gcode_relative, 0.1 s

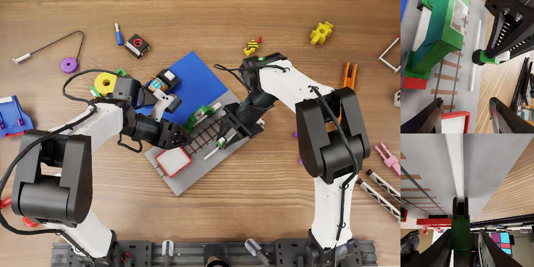R 277 -33 57, -47 55 -69, -77 -63 3, 25. L 283 72 70, -6 -80 -59, -43 -52 74, 41. Camera 29 21 890, 31 1 -95, -1 -100 -1

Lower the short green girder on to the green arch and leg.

T1 G91 G1 X4.4 Y-5.5 Z7.6 A0.2 B-0.1 C0.2 S24.7
T2 G91 G1 X11.7 Y9.2 Z1.2 A2.4 B-1.5 C0.6 S60.1
